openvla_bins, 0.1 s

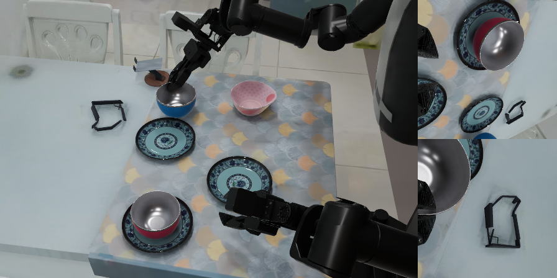R -121 -163 1453, -62 70 36, -27 -61 74, 6. L 38 155 1074, -56 1 83, 27 -94 20, 31. Camera 995, 0 -71 -70

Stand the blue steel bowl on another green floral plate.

125 135 120 128 125 126 0 128 128 128 128 128 128 89
